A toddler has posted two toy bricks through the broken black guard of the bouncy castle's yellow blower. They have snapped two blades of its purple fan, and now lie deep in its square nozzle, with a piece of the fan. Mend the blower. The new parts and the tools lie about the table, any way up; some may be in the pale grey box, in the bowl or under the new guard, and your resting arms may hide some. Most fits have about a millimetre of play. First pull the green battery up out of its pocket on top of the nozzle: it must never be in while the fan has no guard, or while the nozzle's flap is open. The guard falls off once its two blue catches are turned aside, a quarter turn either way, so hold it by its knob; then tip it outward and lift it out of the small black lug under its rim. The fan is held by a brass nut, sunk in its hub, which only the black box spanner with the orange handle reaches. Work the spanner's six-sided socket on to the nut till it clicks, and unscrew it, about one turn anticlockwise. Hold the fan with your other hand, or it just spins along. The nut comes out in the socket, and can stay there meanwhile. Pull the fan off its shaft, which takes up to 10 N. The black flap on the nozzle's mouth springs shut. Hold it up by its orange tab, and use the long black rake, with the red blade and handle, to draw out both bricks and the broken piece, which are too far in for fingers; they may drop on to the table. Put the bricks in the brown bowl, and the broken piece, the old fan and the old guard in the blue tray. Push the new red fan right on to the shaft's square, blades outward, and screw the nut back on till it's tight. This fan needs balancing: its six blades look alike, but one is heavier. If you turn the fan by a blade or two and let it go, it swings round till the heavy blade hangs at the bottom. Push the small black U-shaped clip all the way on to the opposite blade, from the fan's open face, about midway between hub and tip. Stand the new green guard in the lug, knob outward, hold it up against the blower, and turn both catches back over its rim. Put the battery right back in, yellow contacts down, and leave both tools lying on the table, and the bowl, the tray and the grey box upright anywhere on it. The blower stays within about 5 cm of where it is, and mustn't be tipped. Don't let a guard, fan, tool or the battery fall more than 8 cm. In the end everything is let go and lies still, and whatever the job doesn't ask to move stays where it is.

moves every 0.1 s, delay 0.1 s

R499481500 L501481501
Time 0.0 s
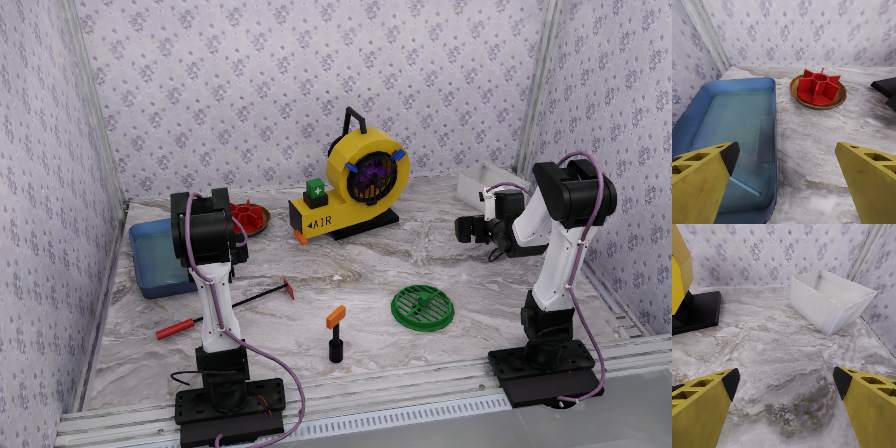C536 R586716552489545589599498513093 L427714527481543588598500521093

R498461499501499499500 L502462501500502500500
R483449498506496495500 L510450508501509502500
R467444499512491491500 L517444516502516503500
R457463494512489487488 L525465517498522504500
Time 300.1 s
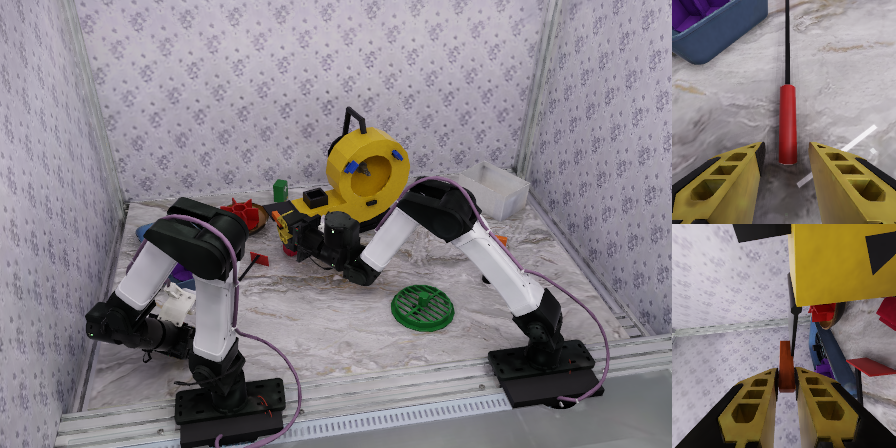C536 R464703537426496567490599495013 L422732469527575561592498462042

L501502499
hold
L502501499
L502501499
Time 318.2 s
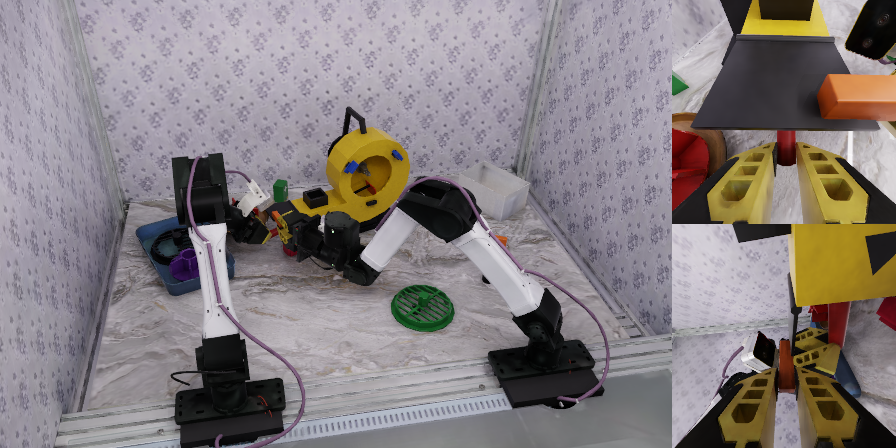C536 R464703537426496567490599495013 L458721545570564532545496411018

L505500505
L505500505501499500490
L505500506
L504500505
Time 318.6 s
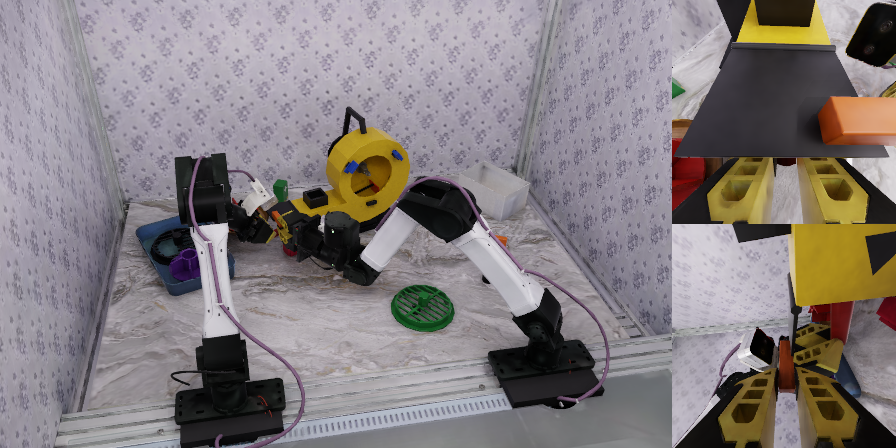C536 R464703537426496567490599495013 L460721546570564532545495411018

L505500506
L505500506502499500490
L504501505
L501501504
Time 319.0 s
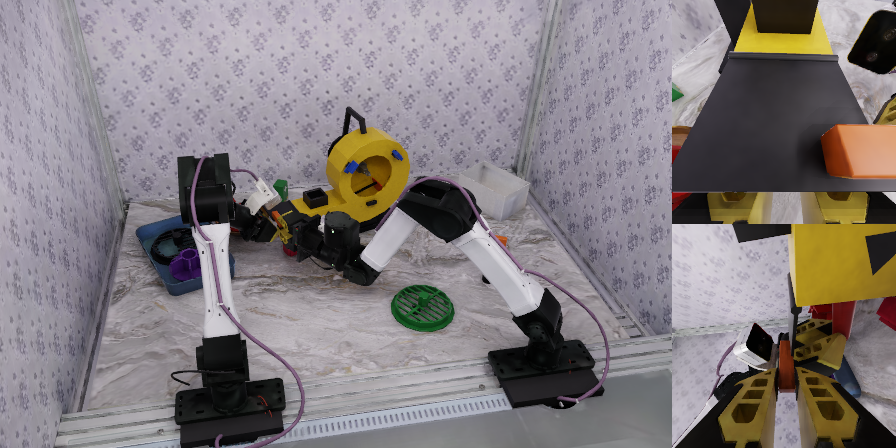C536 R464703537426496567490599495013 L462721547570563532545495411018

L499500504
L498498504
L498499503
L498499503
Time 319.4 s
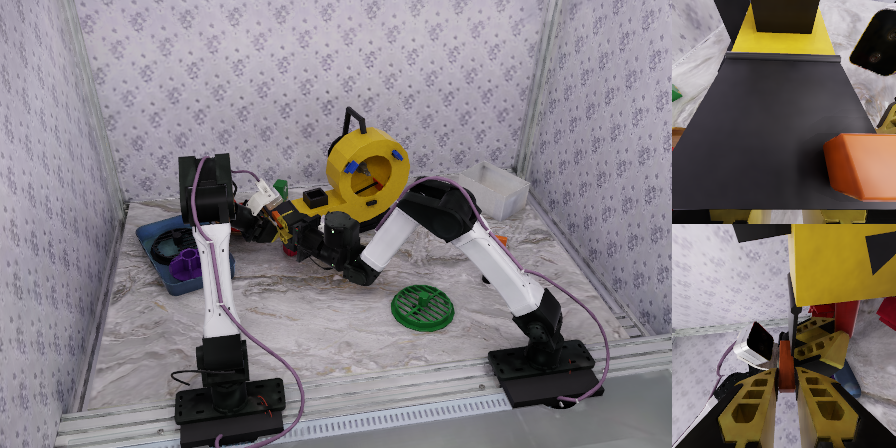C536 R464703537426496567490599495013 L462721547570563533546495411018

L498499503
L499499503
L498499503
L498499503
L498499503
L499499503
L498499503
L498499502
L499499502
L499499502
L498499502
L499499502
L499499502
L499499502
L499499502
L499499502
L499499502
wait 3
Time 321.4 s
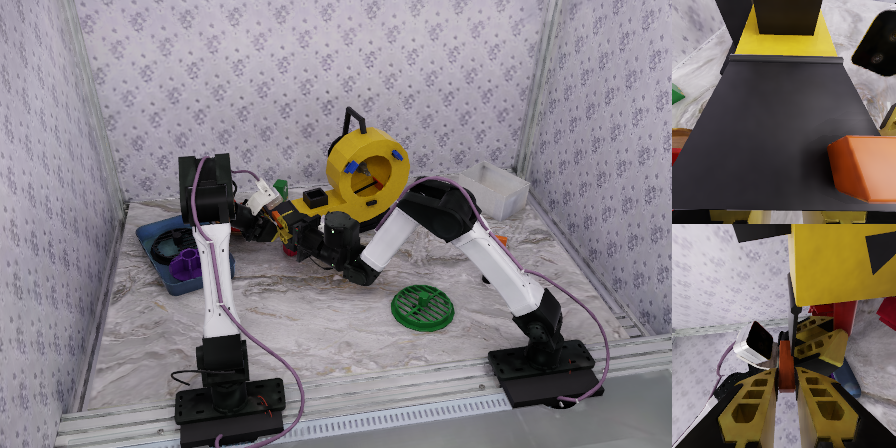C536 R464703537426496567490599495013 L462721548570563533546496411018

L494501498497500506490
L490502496494500512490
L485502494494500512490
L482501493496501511490
L479503489496501509490
L478501488497501508490
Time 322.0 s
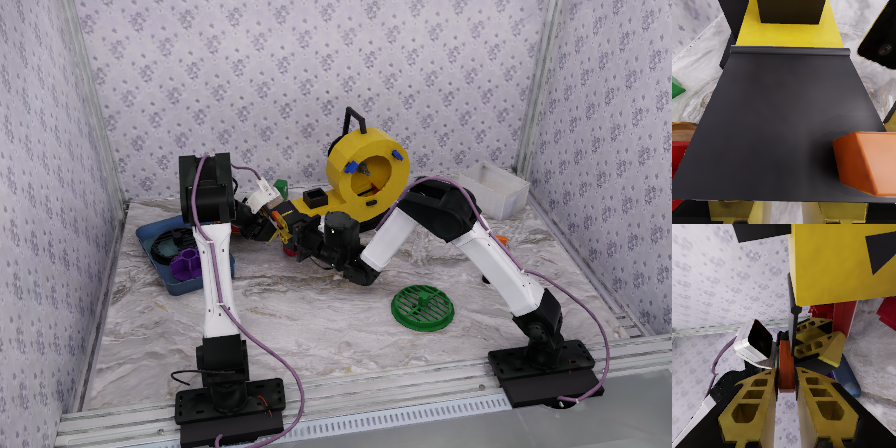C536 R464703537426496567490599495013 L460722547566569530546496411018

L473498489497501508490
L470496489498500508490
L470492488498501509490
L471491487498501509490
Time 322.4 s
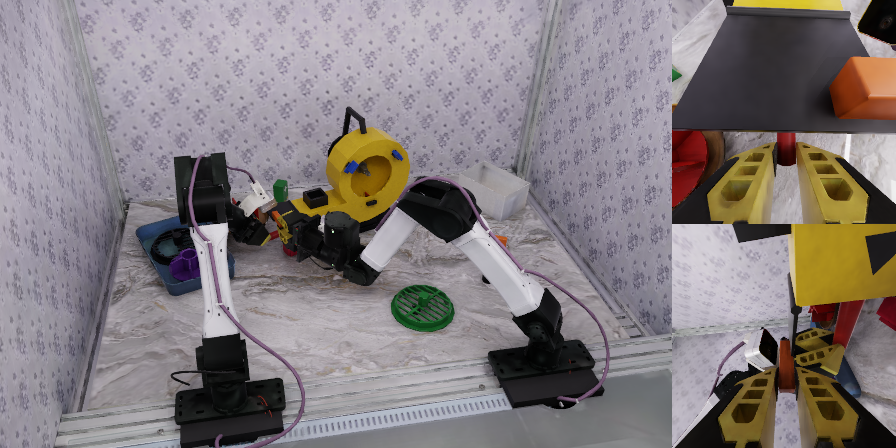C536 R464703537426496567490599495013 L454723544563572529546495411018

L471487485498501509490
L470486483498500509490
L469484479497499509490
L468482477497499510490
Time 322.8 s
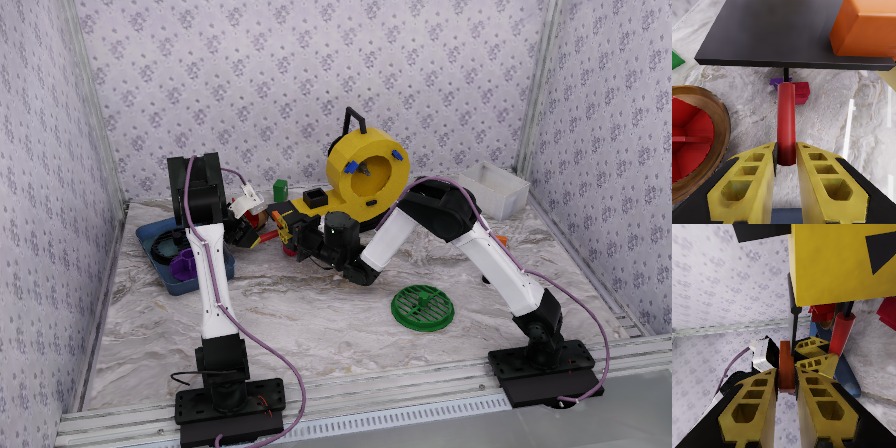C536 R464703537426496567490599495013 L448722541561574528547495412018

L468481475497499510490
L468482474497499510490
L469482473497498509490
L469483472497498509490
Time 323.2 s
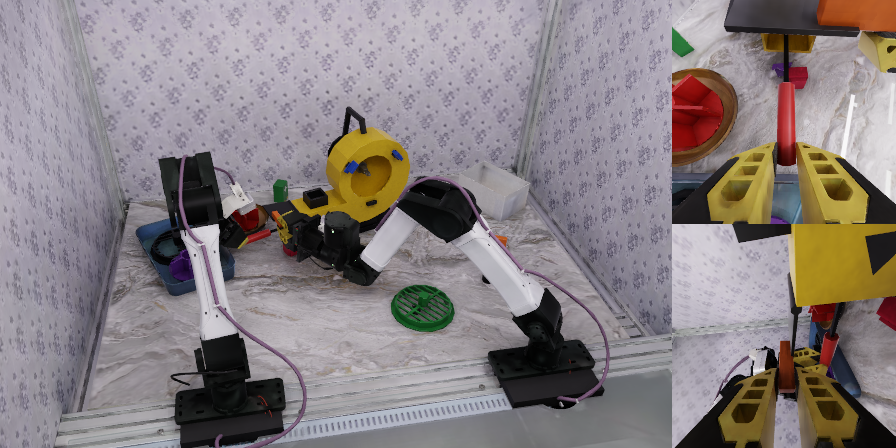C536 R464703537426496567490599495013 L441719537557577528548496412018

L470484471497498508490
L471485470496497508490
L471485469496497507490
L472485469496496507490
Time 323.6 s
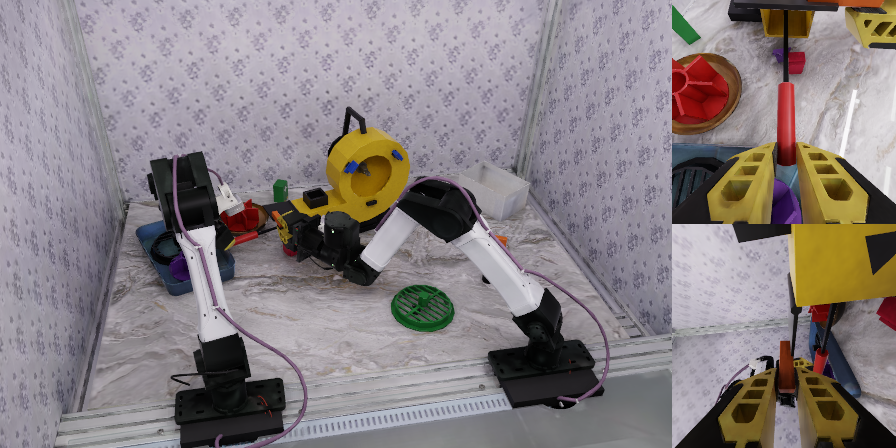C536 R464703537426496567490599495013 L435717533555579529549498413018

L472486469496496507490
L473486468496496507490
L473486469496496507490
L472486469496496507490
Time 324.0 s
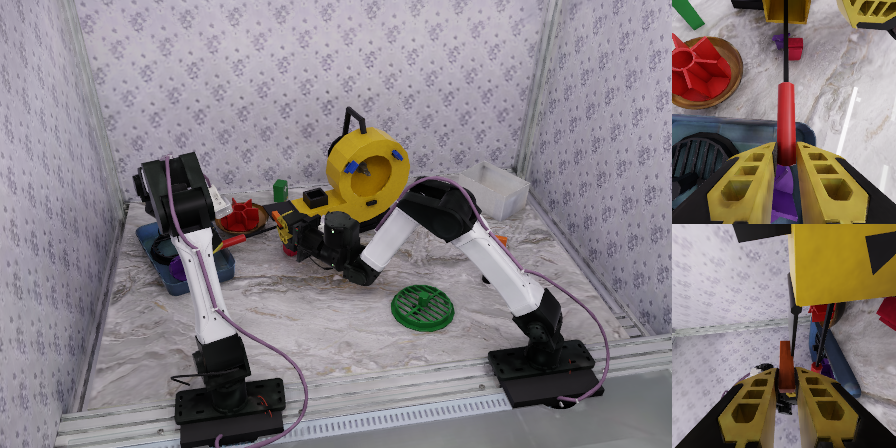C536 R464703537426496567490599495013 L428715526551580530553498415018

L473486469496496506490
L473486468496495506490
L473486468496495506490
L474485468496495506490
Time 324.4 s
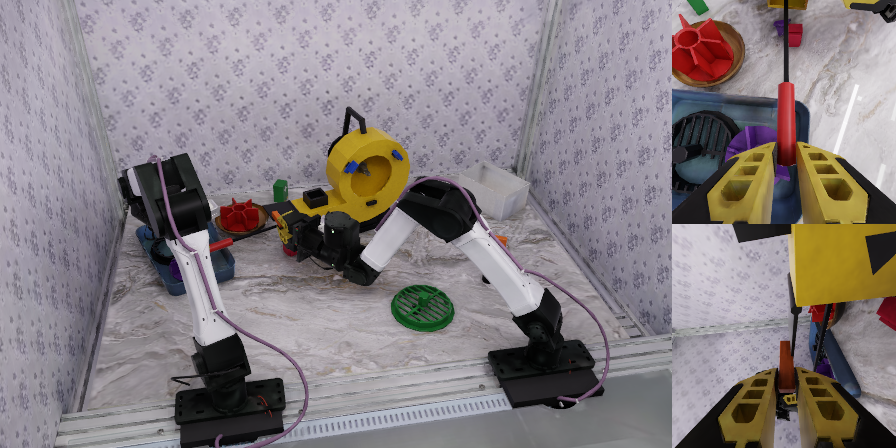C536 R464703537426496567490599495013 L422714521549582530555498417018

L474484469496495506490
L475484468496495506490
L476482468496495506490
L477481468495495507490
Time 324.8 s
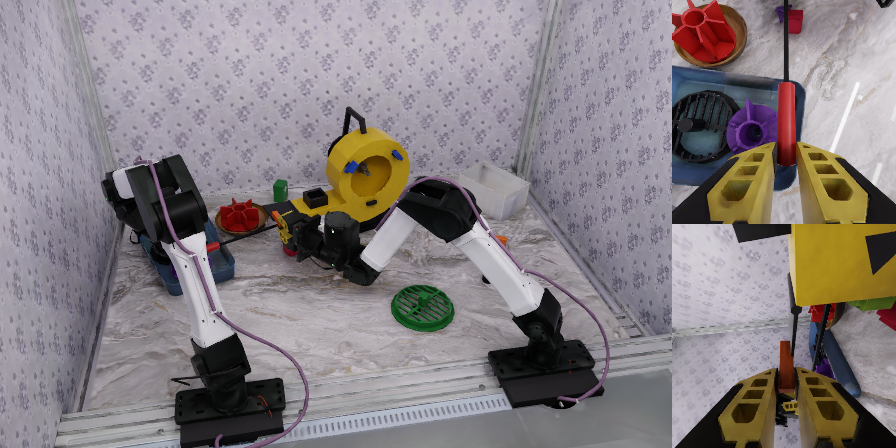C536 R464703537426496567490599495013 L415711514546583531558498419018

L480480470495495506490
L484479471495496505490
L490479472495497504490
L490475471496498504490
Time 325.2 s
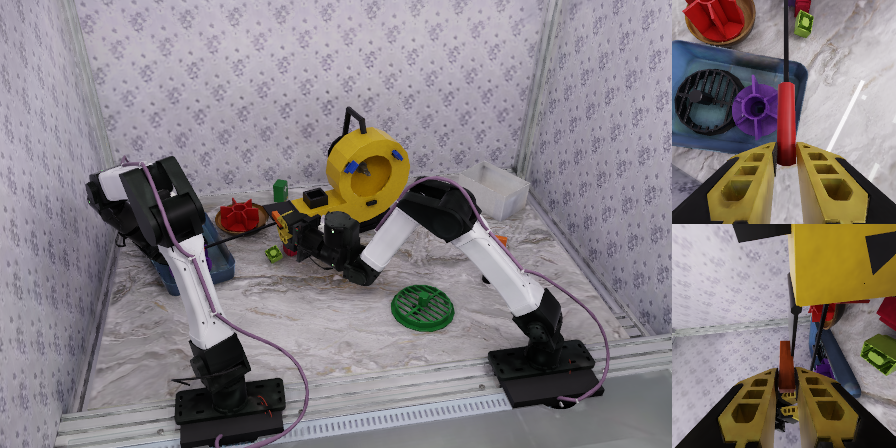C536 R464703537426496567490599495013 L409710510541585532564498423018

L488471470496498505490
L491473474497499504490
L495477480497500504490
L501482484497502503490
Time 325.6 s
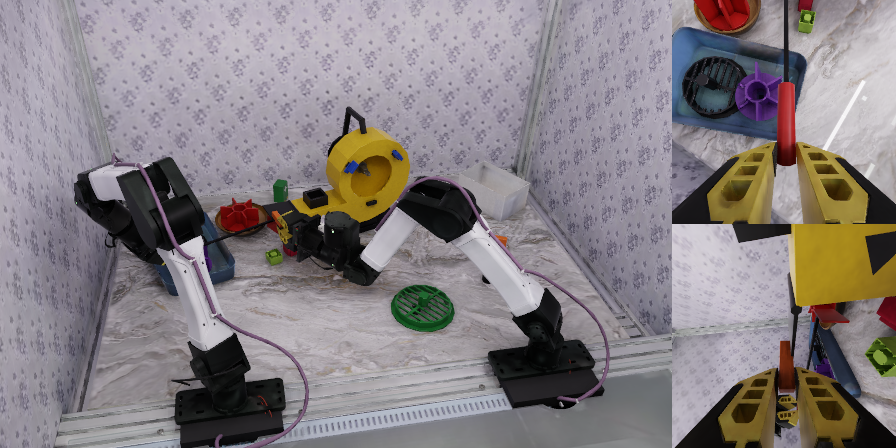C536 R464703537426496567490599495013 L405706506539586533567498426018

L502484485497502503490
L501484486498502503490
L501484487498502503490
L501484487498502503490
L501484487498502503490
L501484487498502503490
L501484487498502503490
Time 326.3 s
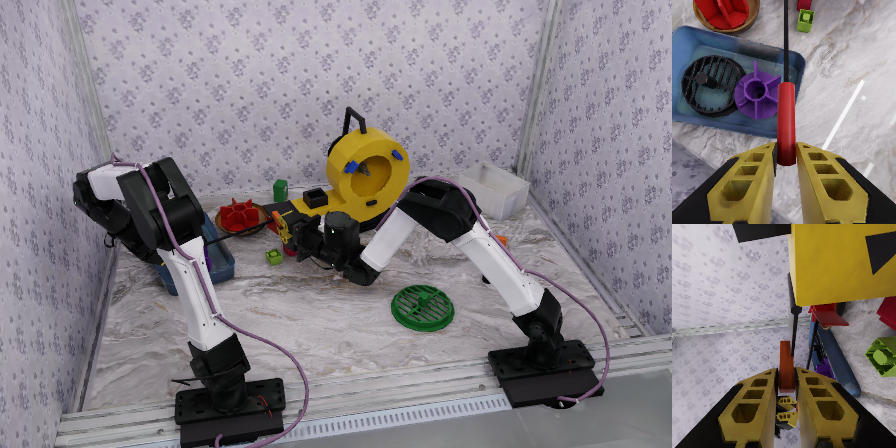C536 R464703537426496567490599495013 L406706505539587531566498425018

L501486488498501502490
L501491491
L502497493
L502501495
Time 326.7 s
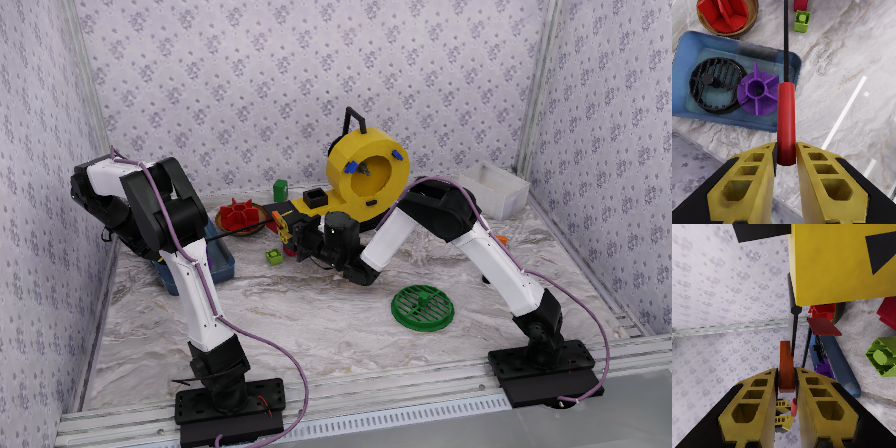C536 R464703537426496567490599495013 L405702503536588531566499425018

L502501496
L501501497
L501501497
L501501498
L501501498
L501501498
L501501498
L501501498
L501501498
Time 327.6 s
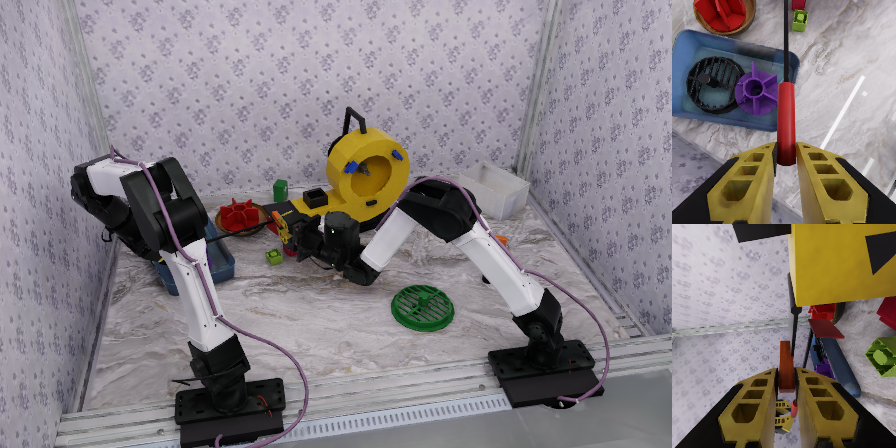C536 R464703537426496567490599495013 L406702502537588530566498425018

L500501498
hold
hold
hold
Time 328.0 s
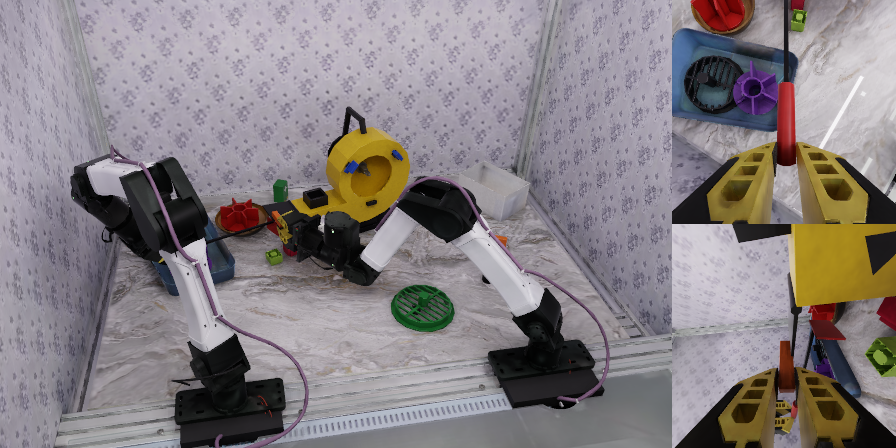C536 R464703537426496567490599495013 L406702502537588530566498425018

hold
L503500508499497501490
L507500516499495502490
L509503522498493502490
L510506527499492503490
L506511524501492503490
L503517519501493503490
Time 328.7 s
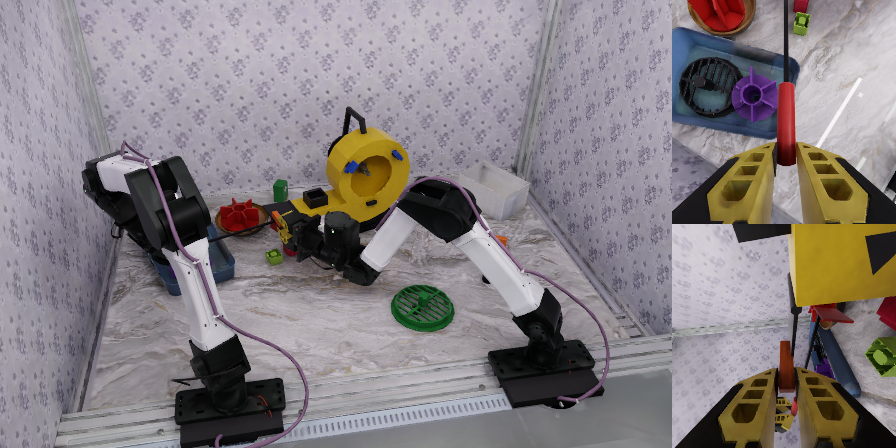C536 R464703537426496567490599495013 L409703506536589528568496427018

L500517512501494502490
L502518509501496502490
L502518510501497502490
L504519509
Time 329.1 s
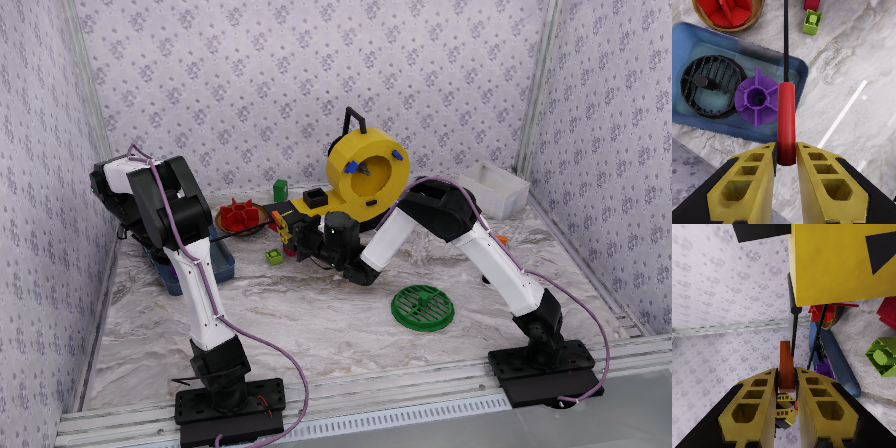C536 R464703537426496567490599495013 L410706508533590529571497430018

L503515509
L502515508
L502515508
L504517507
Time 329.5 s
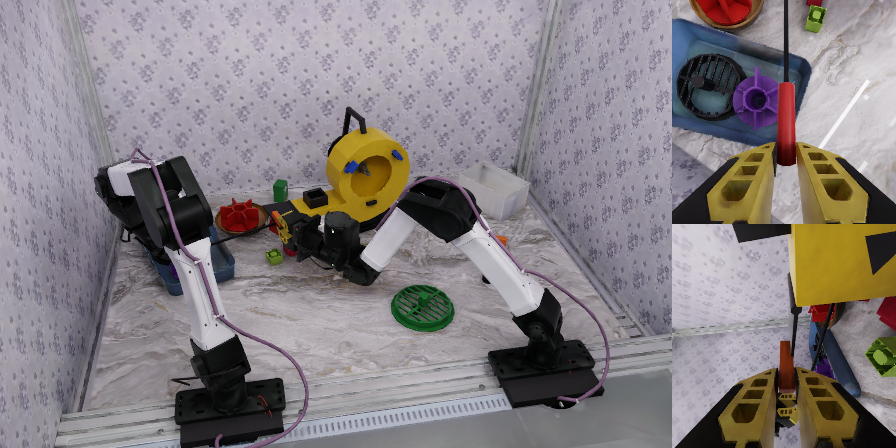C536 R464703537426496567490599495013 L410708510532590530572498430018

L505518507
L504518507
L503515506
L502513506
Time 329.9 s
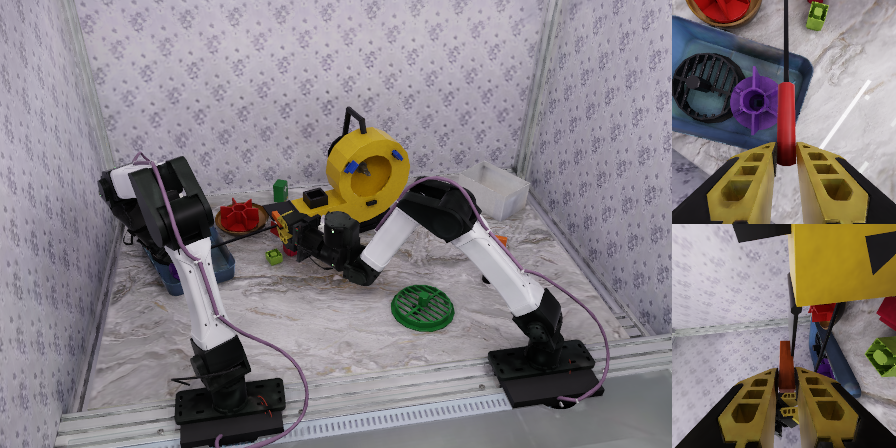C536 R464703537426496567490599495013 L411710510532590530572498430018

L502512505
L503512504
L503512504
L503512504
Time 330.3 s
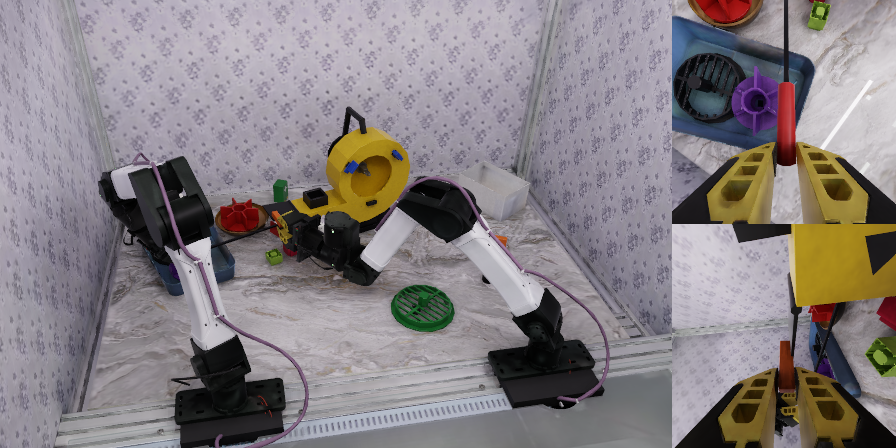C536 R464703537426496567490599495013 L411710510531590531572499430018

L503512504
L503512504
L503512504
L503512504
L503512504
L502510503
L500507503
L500505502
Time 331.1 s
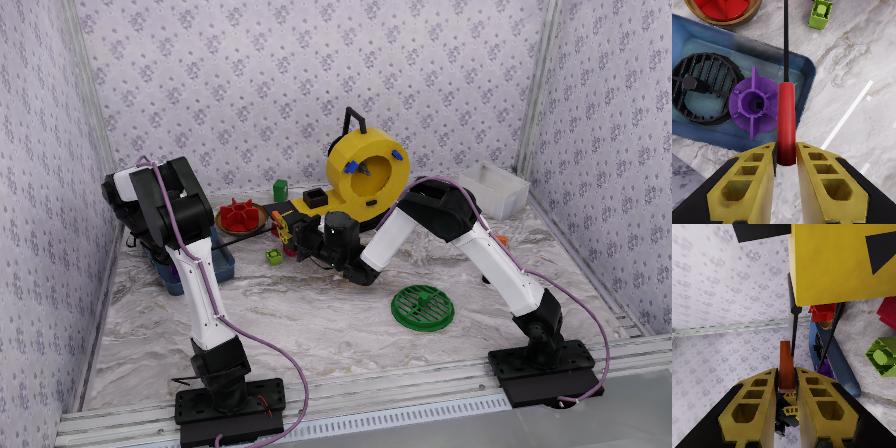C536 R464703537426496567490599495013 L411712511531590531572499431018

L500505501
L500505500
L501505500
L501505500
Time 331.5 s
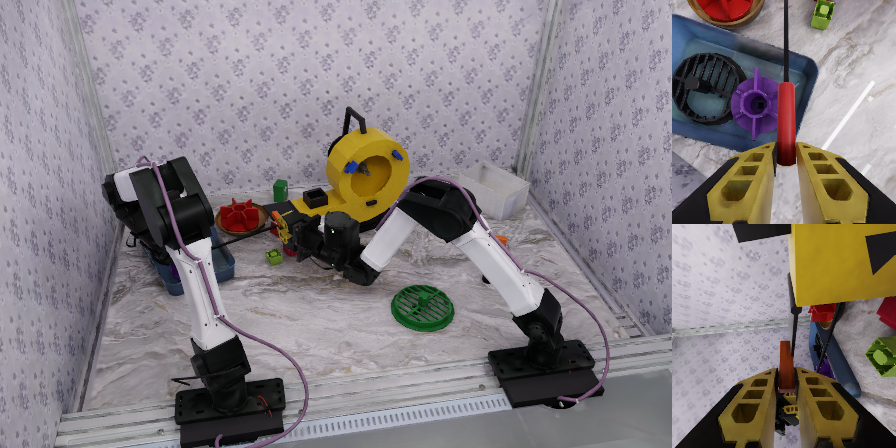C536 R464703537426496567490599495013 L411712511531590531572499431018

L501505499
L501505499
L501505499
L500504500
L500504500
L500504500
L500504500
L506507501500500498490
L512510503501499498490
L517511504501499497490
L519507507502498498490
L518503508
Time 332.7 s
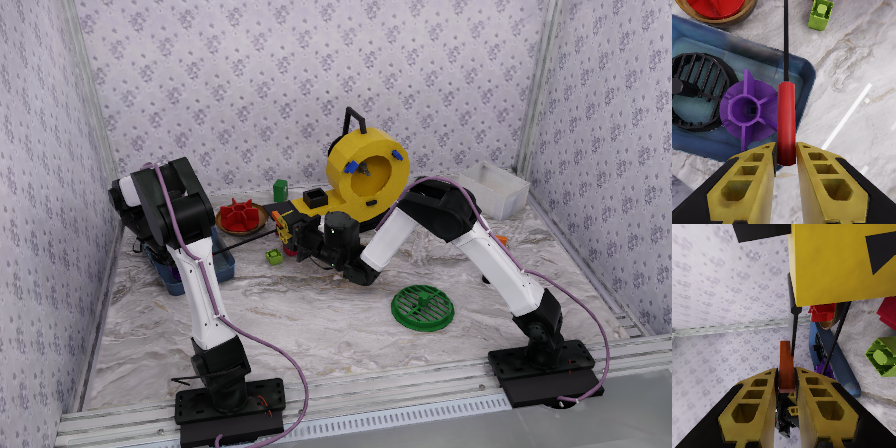C536 R464703537426496567490599495013 L415716512533589531573497431018

L519500507
L518496507502499501490
L517494507
L516493506
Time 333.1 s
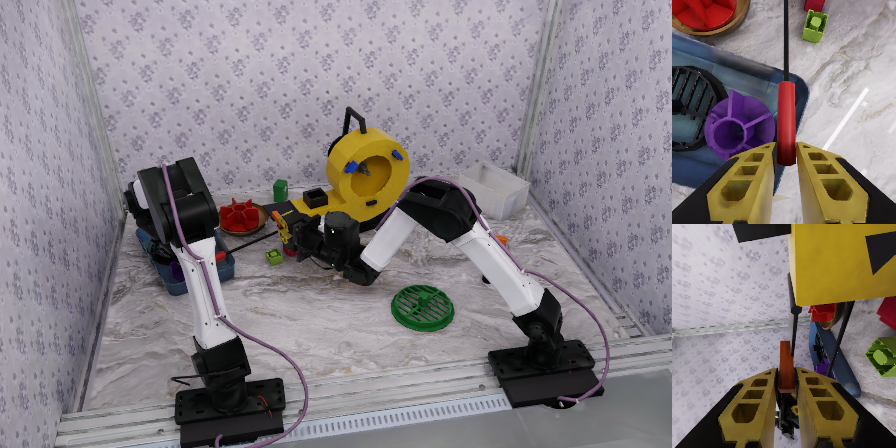C536 R464703537426496567490599495013 L423719515535588532572496431018

L516493506502498502490
L514493500502498502490
L512492495502498502490
L509492489502498502490
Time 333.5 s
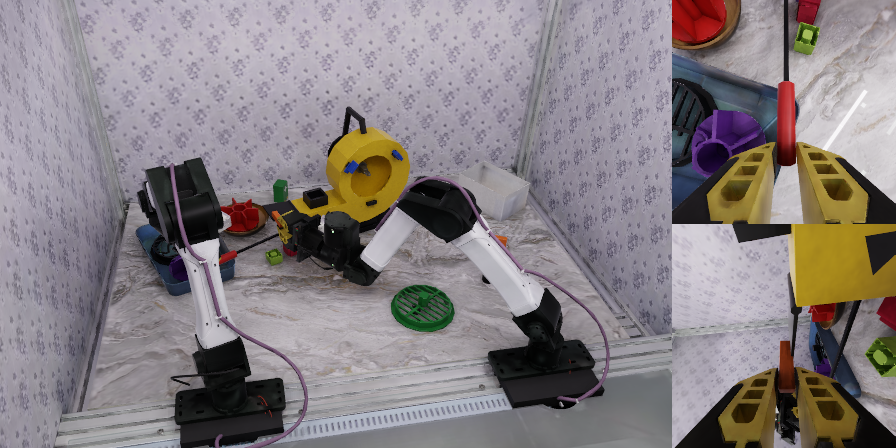C536 R464703537426496567490599495013 L428719516535588532573496431018

L508491486502499502490
L507492485502500502490
L506492485502500503490
L502491485502500503490
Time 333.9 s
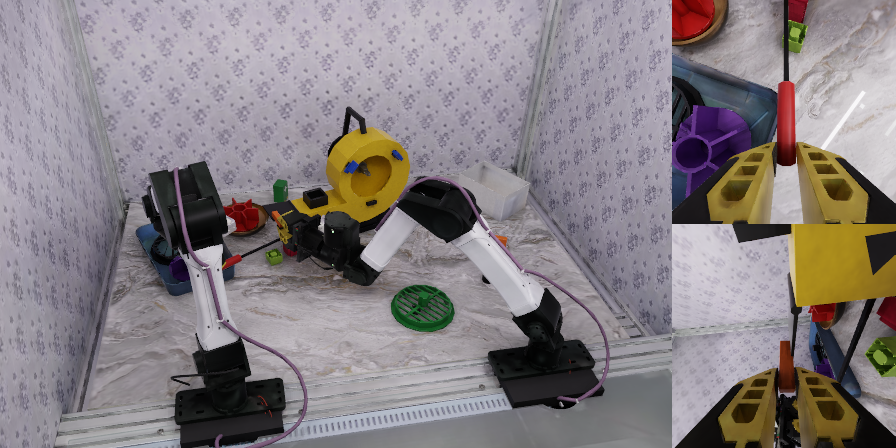C536 R464703537426496567490599495013 L431719511535588532573495432018

L497491485502500503490
L490490486502500503490
L486490485
L481489484501501503490
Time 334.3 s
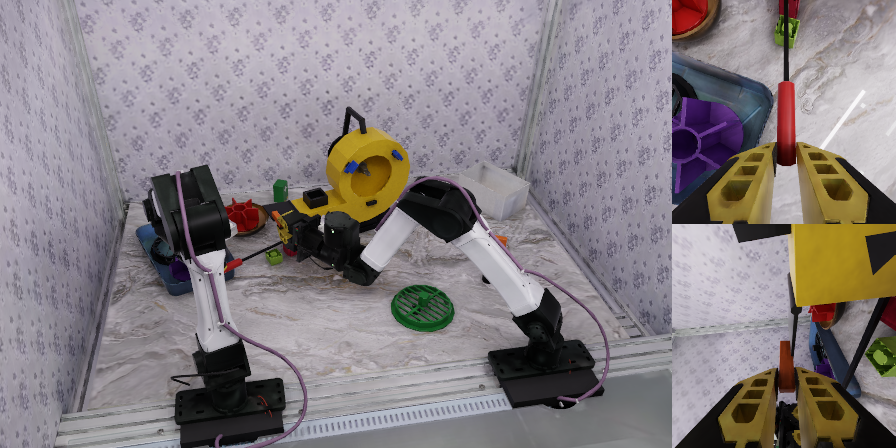C536 R464703537426496567490599495013 L430719508534588533574496433018

L482489482500502502490
L484488482500503502490
L483487482500503502490
L484486483500503503490
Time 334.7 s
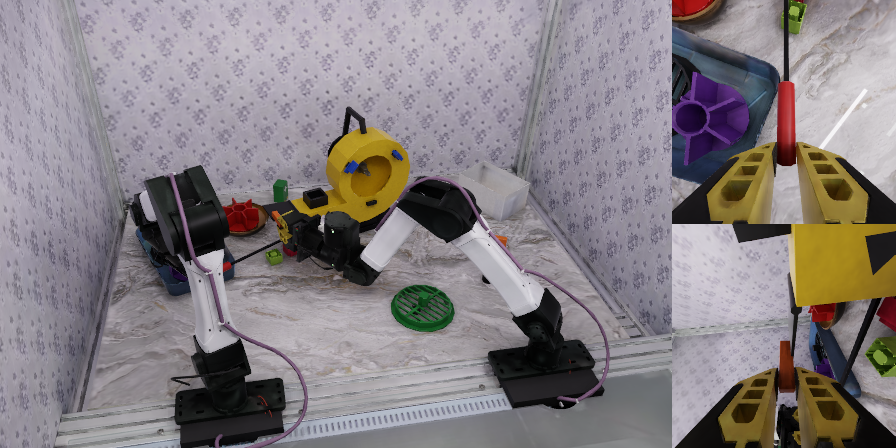C536 R464703537426496567490599495013 L425719504533588533575496434018

L485486485500503503490
L487486488500503503490
L490486491500503503490
L491486492500503503490
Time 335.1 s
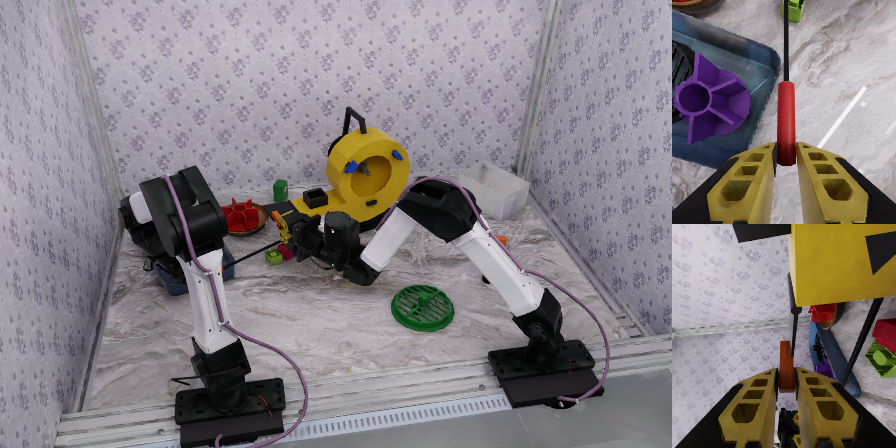C536 R464703537426496567490599495013 L421718501533589532575496434018

L490487492501502503490
L489487491501502503490
L488487491501502503490
L490487493500502503490
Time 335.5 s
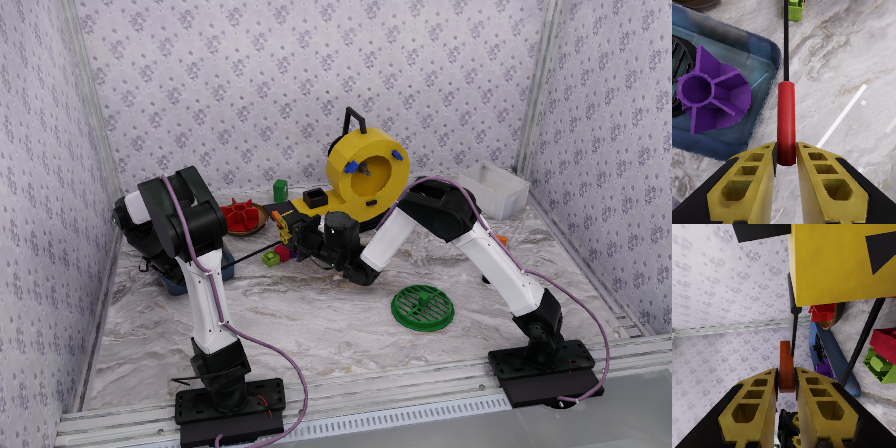C536 R464703537426496567490599495013 L419718499533589532574496433018

L492487495500502503490
L494488496501502502490
L495489496
L496489497
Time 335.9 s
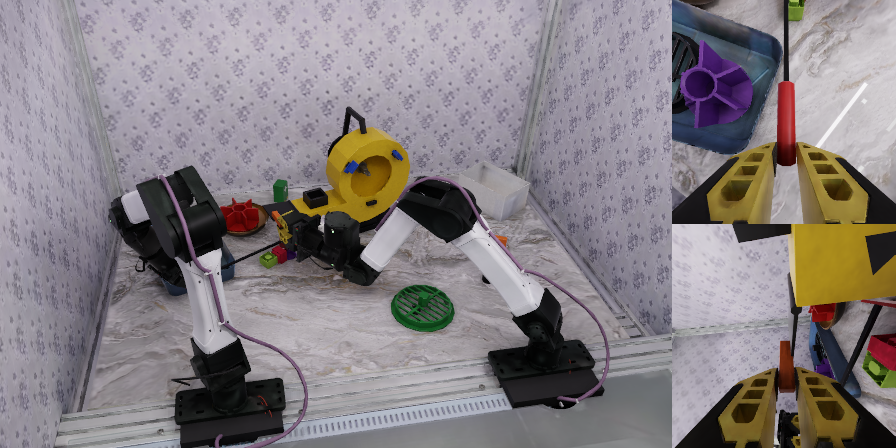C536 R464703537426496567490599495013 L418717498532589531574497433018

L497489497
L497489498
L497489497
L497489497
L497489497
L497489497
L497489497
L497489499
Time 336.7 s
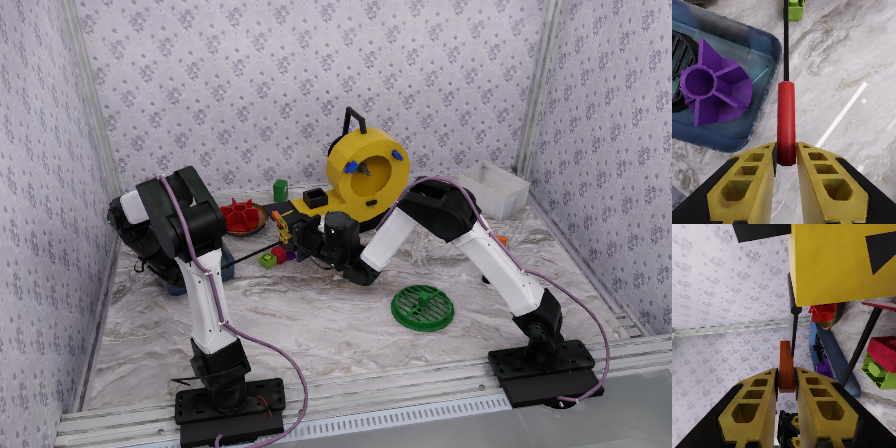C536 R464703537426496567490599495013 L418717497533589531574496433018

L498491500
L499493501
L500495500
L500496501
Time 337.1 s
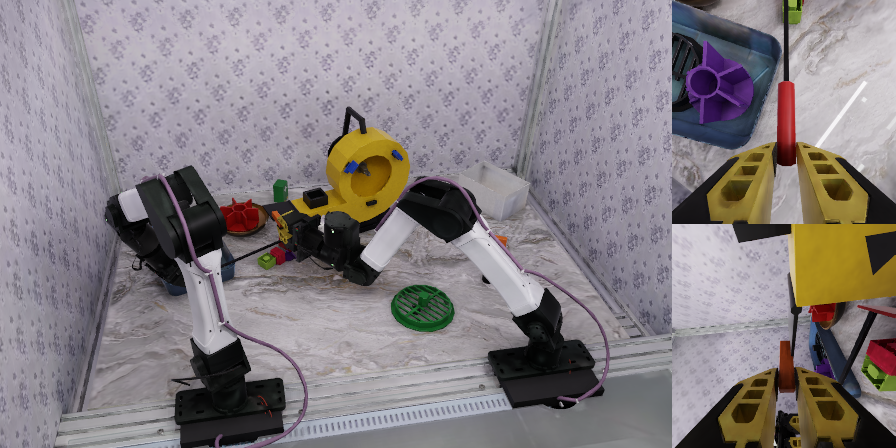C536 R464703537426496567490599495013 L418716497533589531573496432018

L499496501
L499496501
L499495501
L499496501
L499496501
L499495501
L499495501
L499495501
L499496501
R499503500503499493490 L499496501
R499507499507499486490 L499496501
R499512499510499480490 L499497501
R499515499512500475490 L499497501
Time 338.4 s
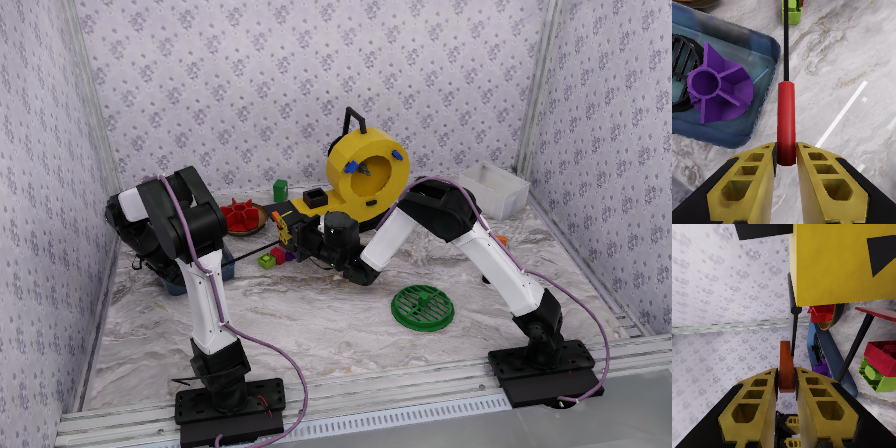C536 R464704537425498567496600499014 L418715497532589531573497432018

R500516499513500472490 L499497501
R501518500513500470490 L499497501
R503518500513500469490 L499497501
R504518501513500469490 L499497501
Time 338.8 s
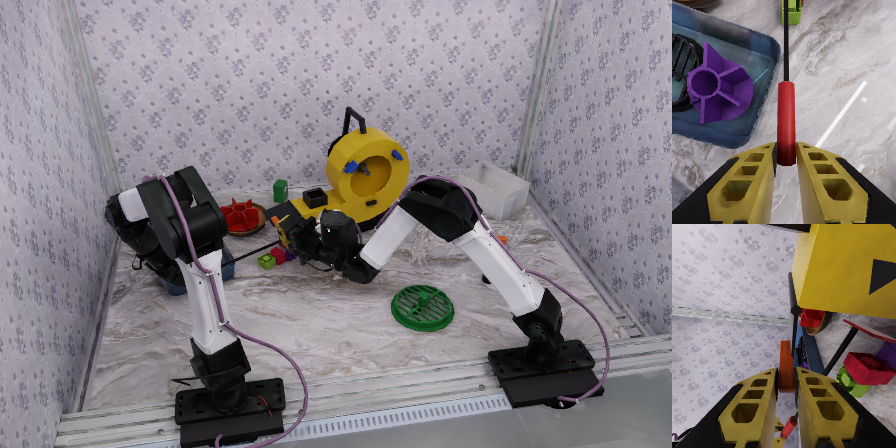C536 R464708537426507567518598510014 L418715497532589531573497432018

R505517501513500469490 L499498501
R506517501513500469490 L499498501
R508517502514500469490
R509517502514500469490
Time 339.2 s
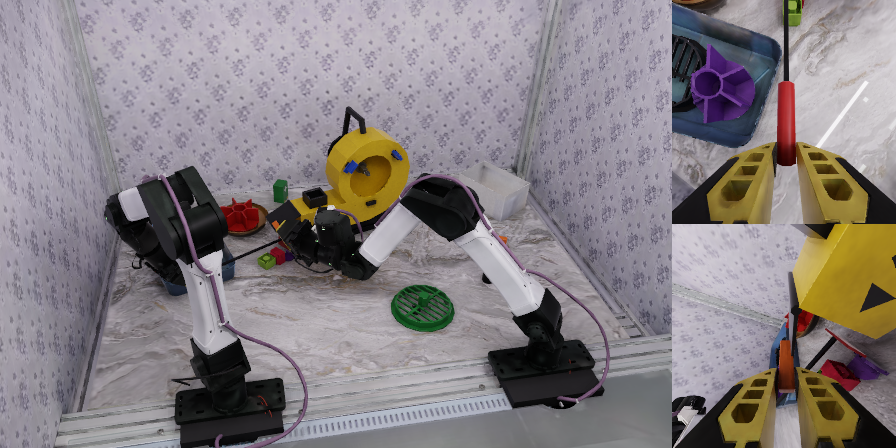C536 R464712538429517568542588522014 L417715497532589531573498432018

R510516502514500469490
R511515503514500469490
R512514503514500469490
R513514503514500469490
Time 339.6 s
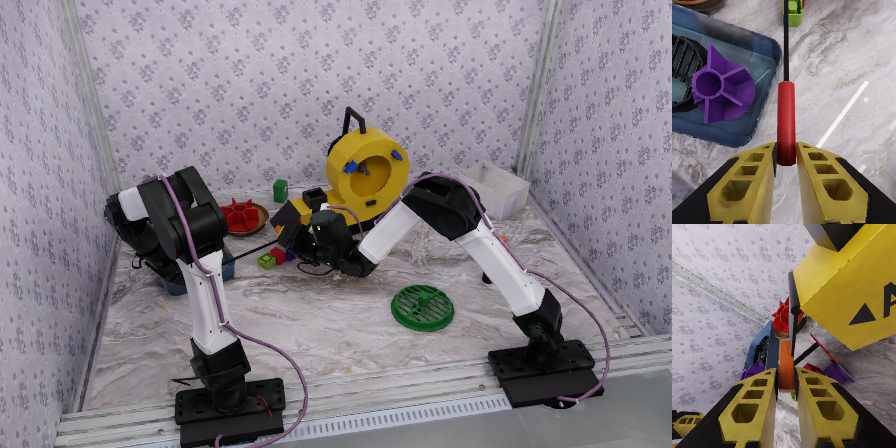C536 R466716539434525571562572531014 L417714497532589531573498432018

R514513503514500469490
R514512504514500469490
R515511504514500469490
R516510504514500469490
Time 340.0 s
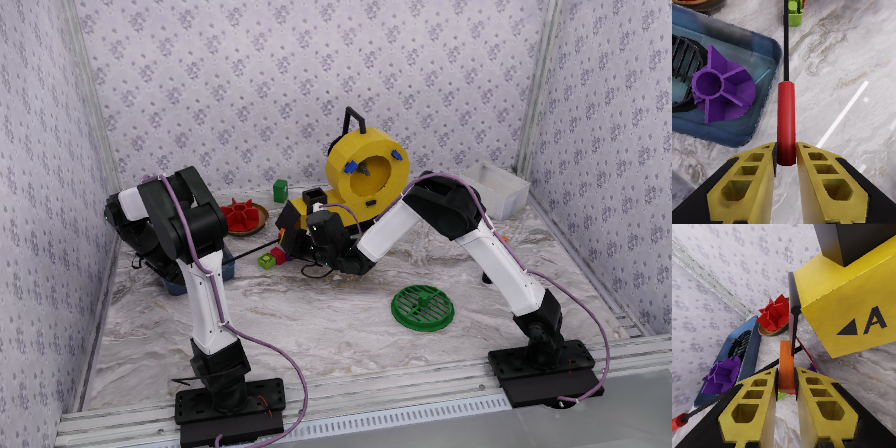C536 R469718540441532575577551539014 L417714497532589531573498432018

R517509505514500469490
R517508505514500469490
R517507505514500469490
R518506505514500470490
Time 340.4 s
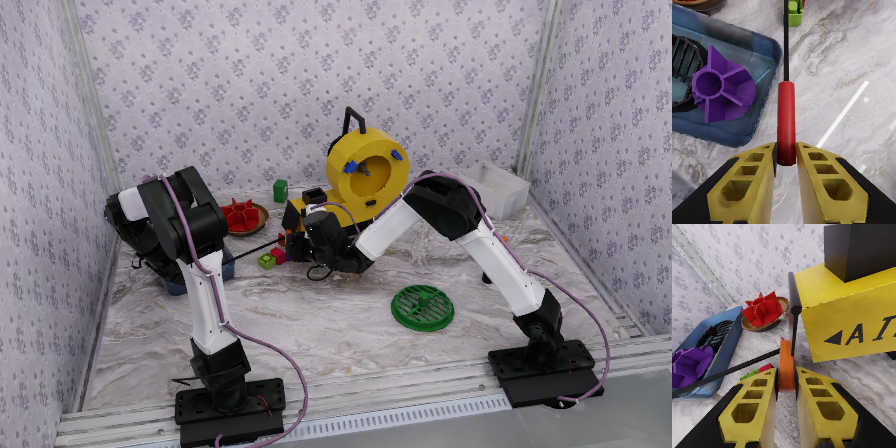C536 R473721542450536579587525544014 L417714497532589531573498432018

R514504503510500477490
R510503502507500484490
R507502500504500489523
R506501500503500492523
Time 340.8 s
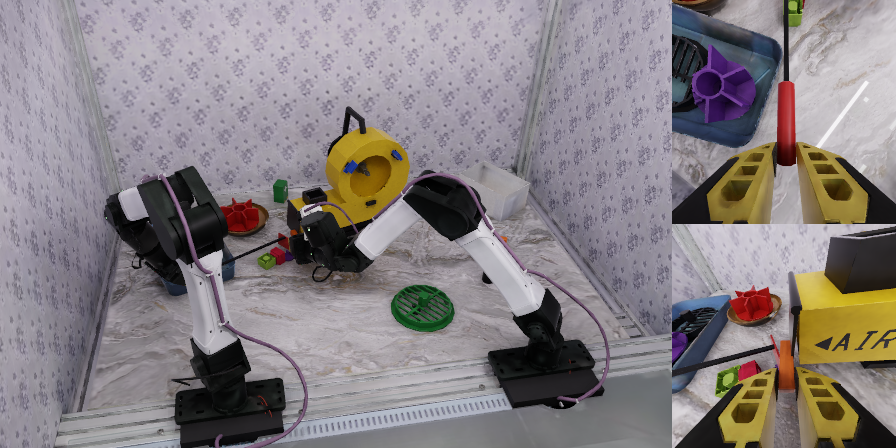C536 R475721543455537581589509545017 L417714497532589532573498432018

R505501499502500494518
R506503499502500494500
R507504499502500494500
R507503499501500495500
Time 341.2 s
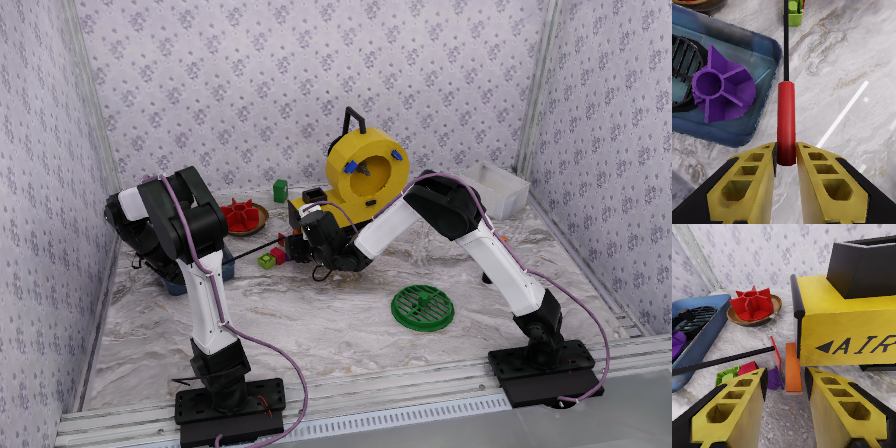C536 R474721543455537581589507546035 L417714497532589532573498432018

R506503499501500495500
R506504498501500495500
R512495487501500496500
R518486476501500496500
R521481470501501496500
R529472471500503504500
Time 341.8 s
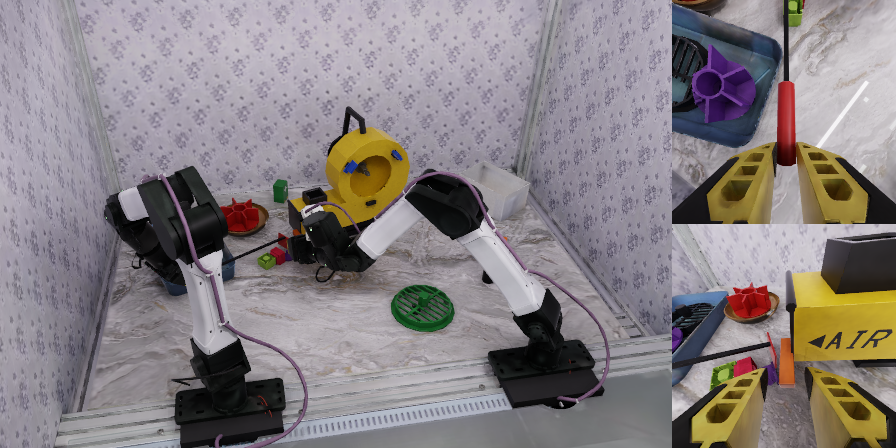C536 R478720541457539581589505545035 L417714497532589532573498432018

R532468471498503512500
R531478478497504511500
R529480487497505517500 L500491500
R528481492496505522500 L500481500500501500490
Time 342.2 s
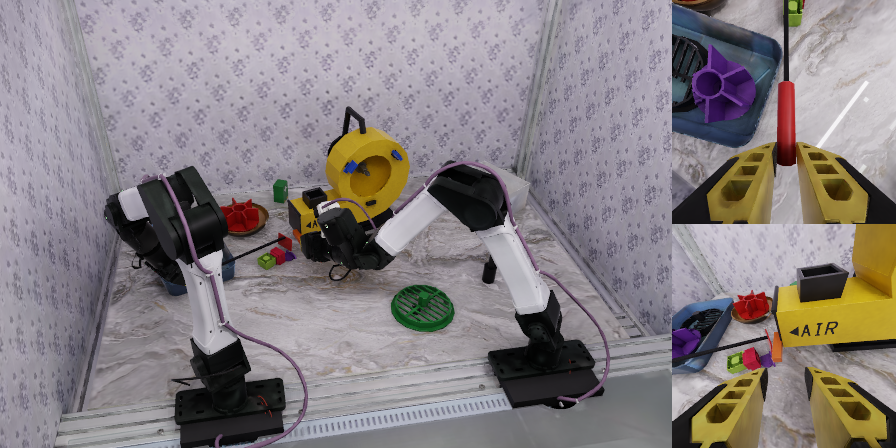C536 R485713535455537581589515543035 L417714498532589531573498432018

R534483493495505526507 L500472499
R534479496495505529507 L501469496499502500490
R532474498495506531508 L505477482498500499490
R531473496495505532505 L508486469498498498490
